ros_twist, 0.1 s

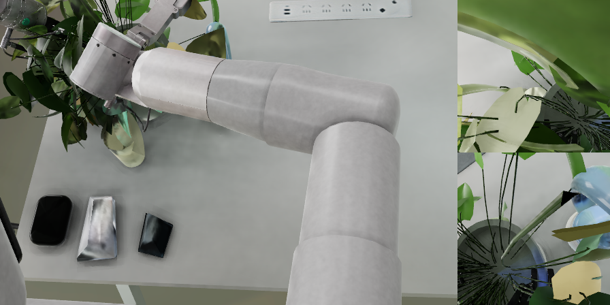R 535 31 141, 53 -1 -85, -46 -84 -28, 14. L 617 167 135, 30 -37 -88, -52 -84 17, 14. Camera 9 -211 857, 46 14 -88, 5 -99 -13

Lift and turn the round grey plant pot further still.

right_twist: {linear: {x: 0.042, y: -0.015, z: -0.009}, angular: {x: -0.03, y: 0.00, z: 0.67}}
right_gripper: {position: 0.000}
left_twist: {linear: {x: -0.053, y: 0.027, z: -0.006}, angular: {x: 0.03, y: -0.01, z: 0.64}}
left_gripper: {position: 0.000}
